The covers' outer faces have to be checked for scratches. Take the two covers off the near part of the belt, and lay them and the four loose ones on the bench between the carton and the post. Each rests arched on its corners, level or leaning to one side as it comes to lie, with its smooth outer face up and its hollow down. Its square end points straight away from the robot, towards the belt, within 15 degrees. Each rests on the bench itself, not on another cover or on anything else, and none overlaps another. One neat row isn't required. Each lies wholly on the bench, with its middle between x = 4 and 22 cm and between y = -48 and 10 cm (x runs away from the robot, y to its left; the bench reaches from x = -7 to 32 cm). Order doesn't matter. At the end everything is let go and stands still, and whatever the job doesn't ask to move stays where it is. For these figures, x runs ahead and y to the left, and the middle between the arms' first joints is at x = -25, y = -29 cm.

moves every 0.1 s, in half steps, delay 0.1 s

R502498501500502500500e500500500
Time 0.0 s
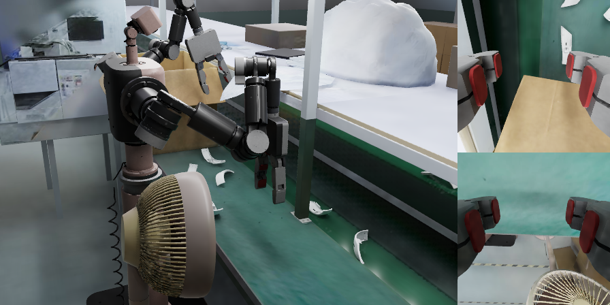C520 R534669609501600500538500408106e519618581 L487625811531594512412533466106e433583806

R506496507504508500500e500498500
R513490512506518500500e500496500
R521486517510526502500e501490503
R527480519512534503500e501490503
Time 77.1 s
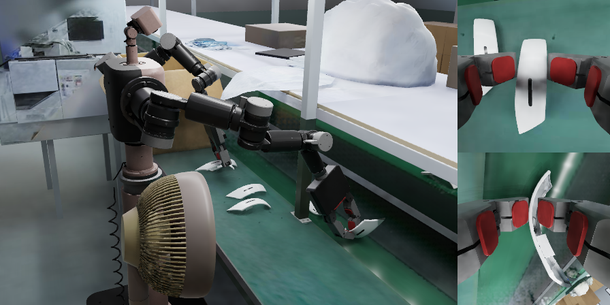C520 R609715623549587508564458564011e517611575 L495704756525594524532515406012e438569768

R497500503482464497500
R503500493486478497514
R507502483488488497514
R515500469482486497500
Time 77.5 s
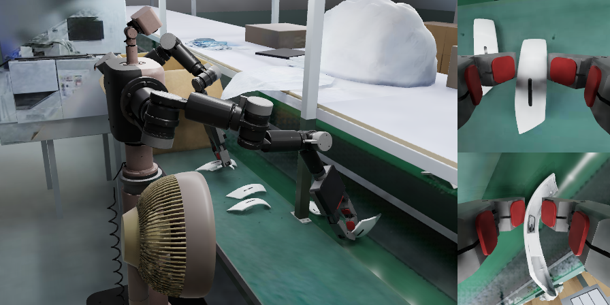C520 R608716621549587508547467582022e517610574 L495704756525594524532515406012e438569768

R520500461476482495500
R522500457476482495500
R520500456476480497500
R516500466480486496500
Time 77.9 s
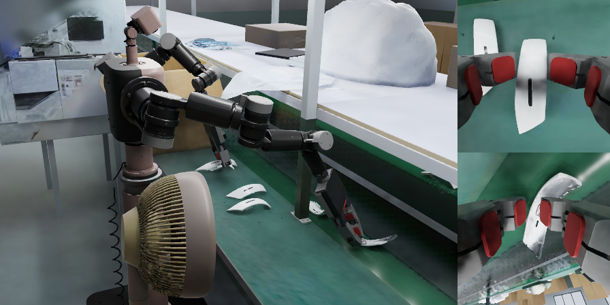C520 R612716613551586499534480592023e517610576 L495704756525594524532515406012e438569768

R511500479486490497500
R504498491494494498500
R502494496
R502484501500500500507
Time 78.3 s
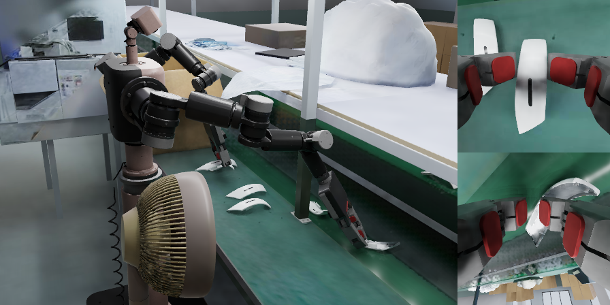C520 R614716609553585496527488595024e517609576 L495704756525594524532515406012e438569768

R502474501500500500506
R477460510494488504525
R453450515488476508522
R441454524486466507534
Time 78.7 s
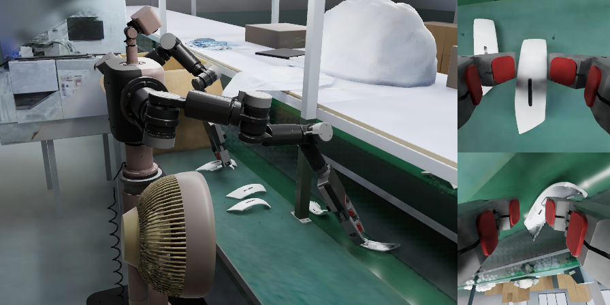C520 R610709611551586496522491597049e517605574 L495704756525594524532515406012e438569768

R432464524484460508526
R450478517489472506536
R471484512494484504526
R487494506497492501510
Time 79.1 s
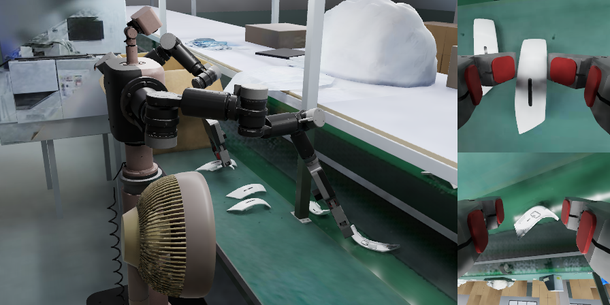C520 R598703615547588499499501600100e516600568 L495704756525594524532515406012e438569768

R498498504
hold
hold
hold
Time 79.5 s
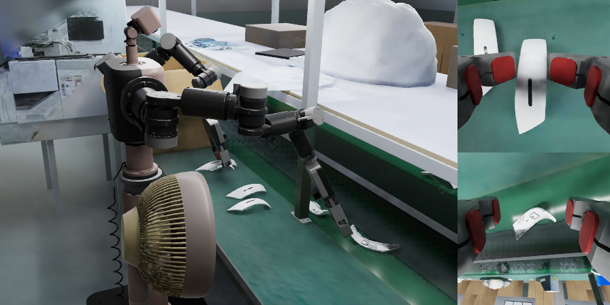C520 R597702615547588500497502600105e516599568 L495704756525594524532515406012e438569768

R503498503500500500495 L494508500501498503500
R507498505500500500495 L486514497
R514498512500498496489 L473528493502494505500
R521498522500496494489 L462538493503492508500
R528498531502496494489 L468530494503494508500
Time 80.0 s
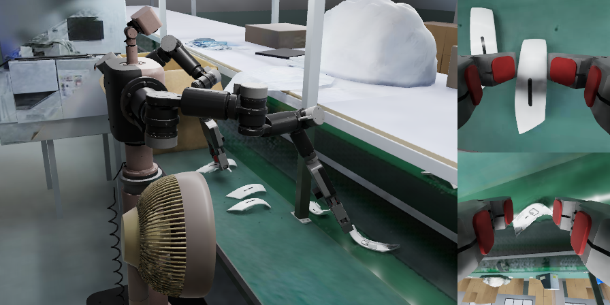C520 R600702617548587500496502600077e517599569 L491708756522594526535517408012e439571765

R535496536501494492489 L478520495502496505500
R545494544502494490489 L490510498502498501540
R551494551503492488489 L497502501500500500540
R553496556501492487506 L500500500500500500540
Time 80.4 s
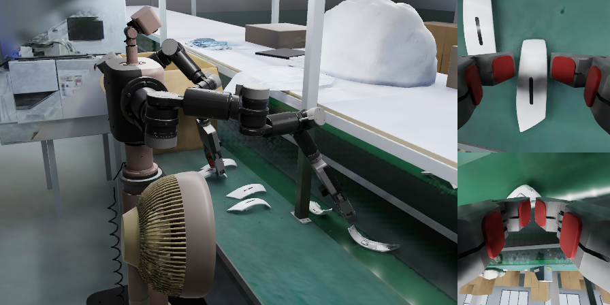C520 R608700625554584504492501600032e518601575 L487712755518594527537519409035e440574762

R553496556501492487489 L500500500500500500527
R546514551501494487500 L500500500500500500517
R541532543500494489491
R520548525500496496489 L501488498
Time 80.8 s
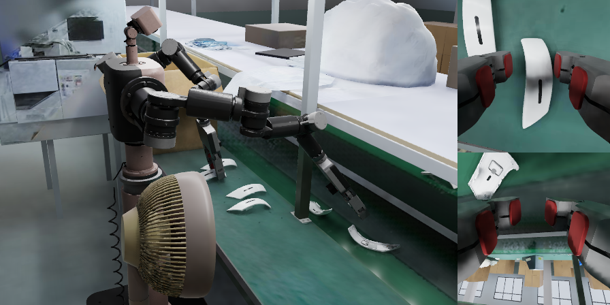C520 R619700635561579507488501599037e518605584 L487712755518594527536519409074e440574762

R503556510500500500505 L499478497e497494512
R497548501 L499458493e492482514
R496538500500498500506 L497442486
R484526487 L500452489500500500532
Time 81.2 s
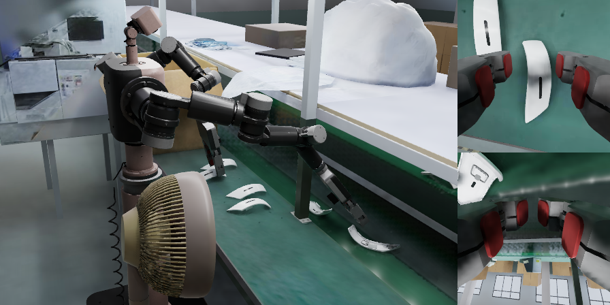C520 R621711638563577508486501599022e517611589 L486705754518594528537520409073e439572764

R470516473 L500468494500500500537
R475506471 L501484498500500500512
R481500477 L501496498
R486498481
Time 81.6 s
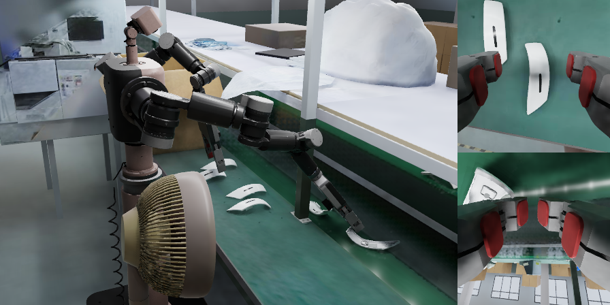C520 R616715634562578509485501599021e517611583 L486700753518594528537520409106e437568764

R487500480
R489500485
R492500488
R496492494
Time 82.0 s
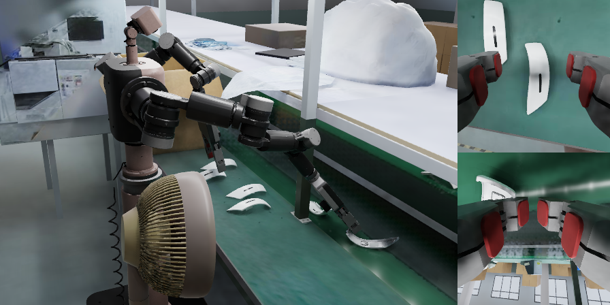C520 R613714631563578509485501599021e517610578 L486700753518594528537520409106e437568764

R499486497
R500470500
R500458500
R490452481500504504540
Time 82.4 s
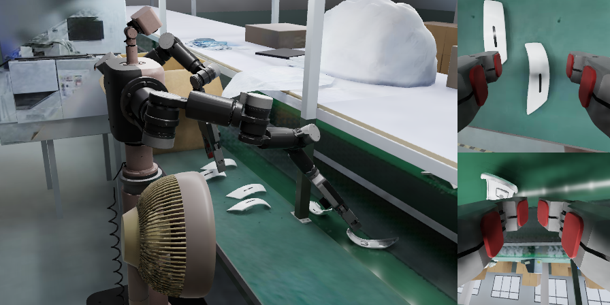C520 R613710630563578508485501599021e517607576 L486700753518594528537520409106e437568764

R476454462501508509540
R468472446502510512540
R462492435501510513540
R468498442500510511528
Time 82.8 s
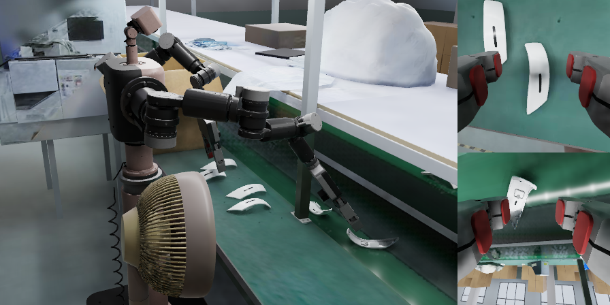C520 R607703622557582505491500600085e516601569 L486700753518594528537520409106e437568764

R473498455501508509510
R482498471500506504500
R490500481499504502500
R496500494
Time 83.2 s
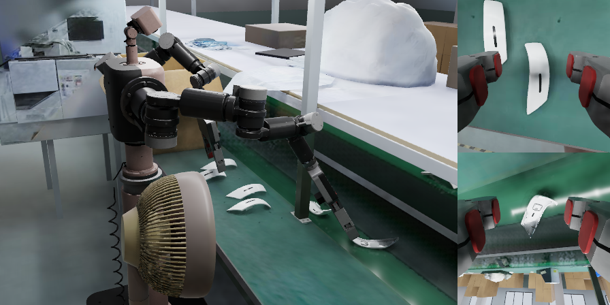C520 R602703613553585502496500600104e515599564 L486700753518594528537520409106e437568764

hold
hold
hold
R503504503500504500495 L498492495494496498500
R503510508502510501495 L496484490490492494500
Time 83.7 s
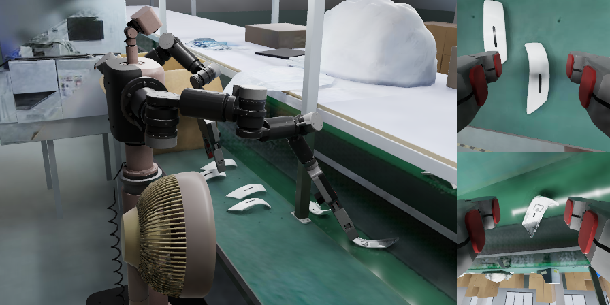C520 R602703612553585501498500600103e515600565 L486700753518594528537519409106e436568766

R509524521501520498489 L491466475479478489500
R515534528502528496495 L485452462467468486500
R521546523501518498489 L482436449454458486500
R528554511501510498489 L476424443447450487500
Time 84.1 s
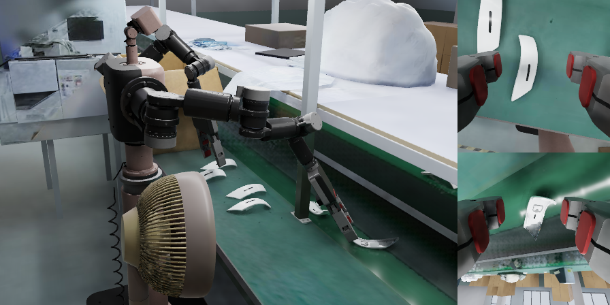C520 R605708616554584495513498599067e517603574 L483692747522597512555498417106e431561776

R521542502500506500523 L475416440443448492500
R510526502499502502491 L476414441441448498500
R504512500500500500489 L476414441440448504500
R502504501500500500495 L475414440439448508500
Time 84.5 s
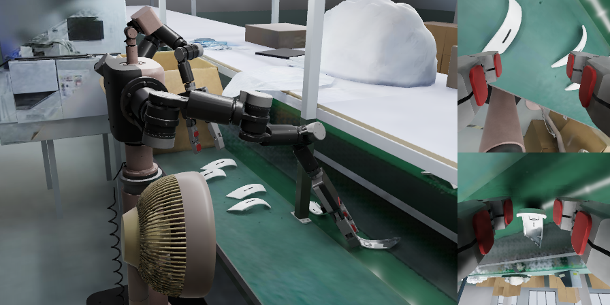C520 R609715616554584493516498599055e518608581 L478675734527594480581467452106e416556799

R501502498500500500489 L476412443439450516500
R502504501500500500489 L476410443440452521500
R503506499500500500489 L478410443439454527500
R503506497500500500489 L475412445440458532500e454560559
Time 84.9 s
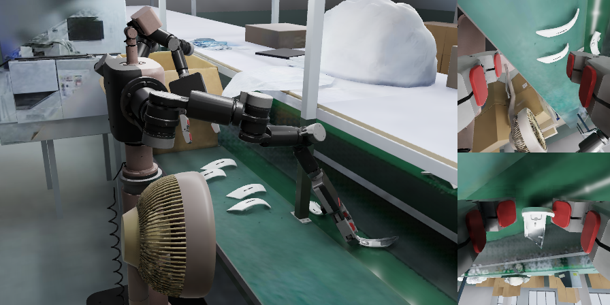C520 R609716616554584493517498599028e518609582 L472656721529582451595468502106e403563817

R504508500500500500490 L483430446449464529500
R507510499500500500493 L488450445459474527500
R504512500500500500495 L497484460476486516500
R504510500500500500496 L504510474493496506500
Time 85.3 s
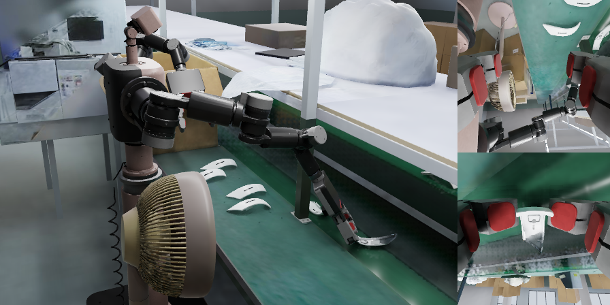C520 R610718616554584493517498599009e518610583 L470643710528567431595493531106e398571824

R504508500 L501512487
R504508500 L499504497e505512504
R503506499500500500505 Le502514505
hold
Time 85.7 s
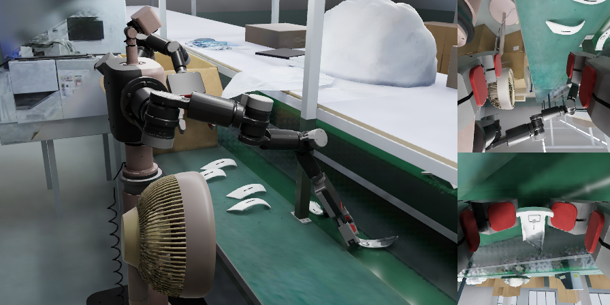C520 R611720616554584493516498599008e517611584 L470644708527567431595495532106e401573824

R501486503
R500472504
R475448514507504505500
R451430521514508508500
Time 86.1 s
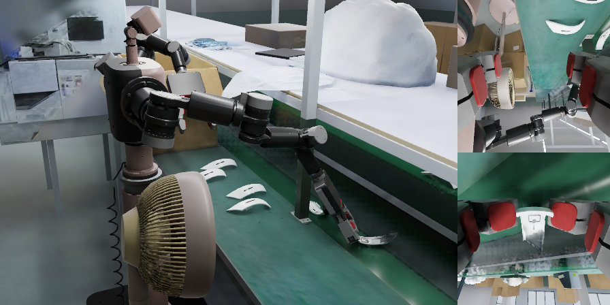C520 R610716618553585493517497599008e518609582 L470644708527567430595495532106e401573824

R422426529524514514500
R394434533530520521500
R384438535532522522500
R381442538533522524500
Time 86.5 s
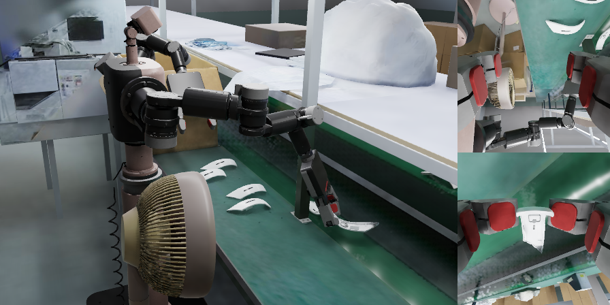C520 R591702624541591504530482594008e517599570 L470644708527567430595495532106e401574824

R381444538533522526500 Le500512504
R382444541533522526500 Le502512505
R382444545530520527500
R384446546529520529500
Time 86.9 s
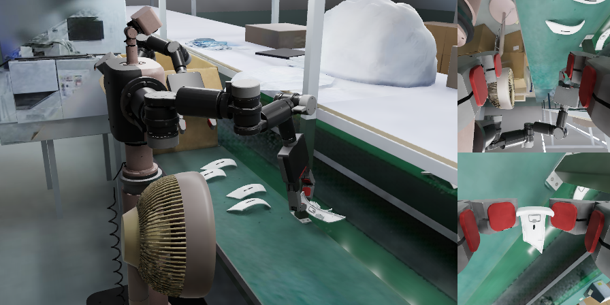C520 R564691633524595521550469581009e512595558 L470644708527567430595495532106e401575825

R387446551530520532500
R386446553530520532500
R388444558530518532500
R389444561528516531500
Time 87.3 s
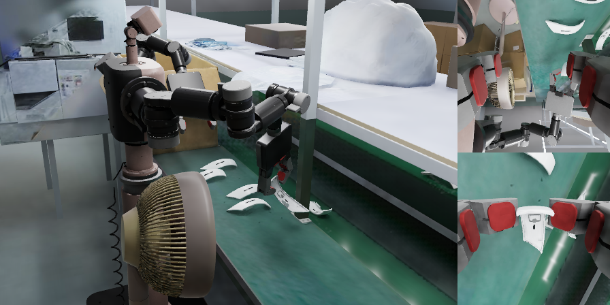C520 R539679644507591540569467564009e508594550 L470644708527567430595495532106e401575825

R390444563528514531500
R393444567530512532500
R395446568531510534500
R396446570530510534500
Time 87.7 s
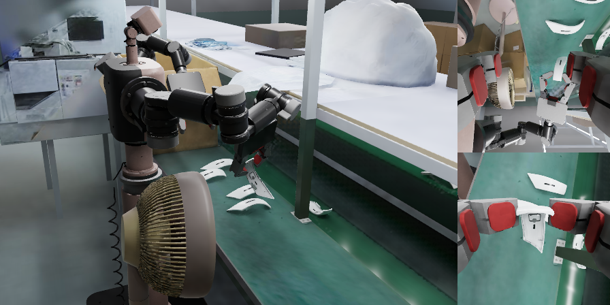C520 R516667658491580560582472550009e504596543 L470644708527567430595495532106e401575825

R399446574530508534500e482508480
R398444575532506532500 Le500512504
R400444576530506534500 Le500512504
R399446578530504534500
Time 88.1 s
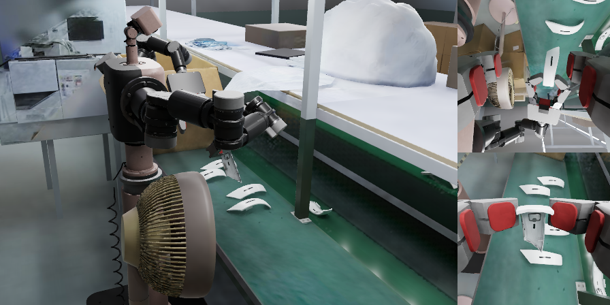C520 R495654675478559578591483539009e501599540 L470644708527567431594495532106e401576825

R411454570527502530500
R421460561523500529500
R446472543516500519500
R466486525508498512500
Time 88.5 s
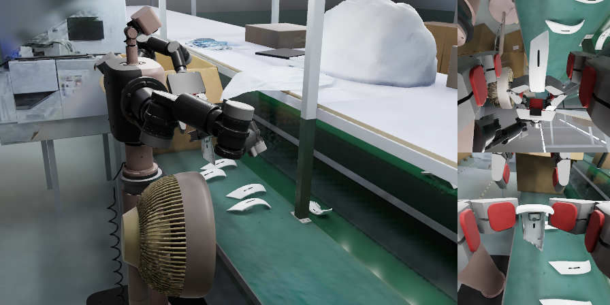C520 R478644689469538587594496535009e502605541 L470644708527566430594495532106e401576825

R485492511504498506500
R495498502
hold
hold
